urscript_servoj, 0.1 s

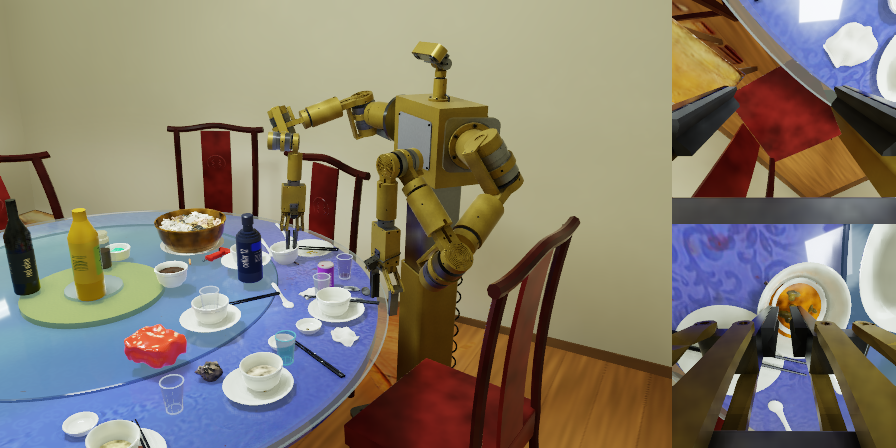R joints -18 71 21 -79 65 102 -10, 407 -192 68, 7 -2 -100, 98 -17 7, 12. L joints 33 48 -62 -114 -77 135 -70, 352 490 145, 1 1 -100, 3 -100 -1, 91. Camera 931 1744 877, -32 -88 -34, -94 34 0
servoj([-0.3199, 1.2446, 0.3698, -1.3799, 1.1430, 1.7780, -0.1821]) # right
rq_move(222) # right
servoj([0.5809, 0.8460, -1.0808, -1.9920, -1.3495, 2.3514, -1.2289]) # left
rq_move(0) # left

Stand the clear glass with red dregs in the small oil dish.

servoj([-0.2615, 1.2641, 0.3984, -1.3651, 1.1760, 1.8370, -0.1798]) # right
rq_move(109) # right
